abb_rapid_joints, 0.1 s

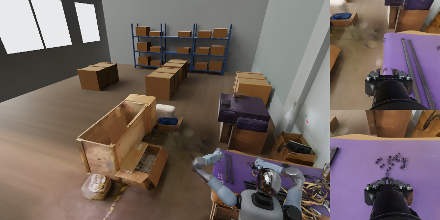R joints -134 -72 78 69 152 -18 36, 740 -125 12, 56 -1 -83, -1 -100 1, 10. L joints -66 -34 102 -98 -139 31 -39, 623 311 115, 57 -1 -82, 1 -100 1, 42. Camera -922 442 1565, 84 27 -47, 31 -95 0
T_ROB_R: MoveAbsJ [-134.0,-72.2,78.1,68.6,152.2,-18.3,36.0], vmax, fine, tool0;
T_ROB_R: g_MoveTo 10.0;
T_ROB_L: MoveAbsJ [-65.7,-33.7,102.0,-98.1,-139.0,30.6,-38.6], vmax, fine, tool0;
T_ROB_L: g_MoveTo 41.7;

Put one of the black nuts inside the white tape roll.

T_ROB_R: MoveAbsJ [-131.4,-68.2,80.3,74.2,149.7,-18.4,37.4], vmax, fine, tool0;
T_ROB_R: g_MoveTo 0.0;
T_ROB_L: g_MoveTo 42.2;
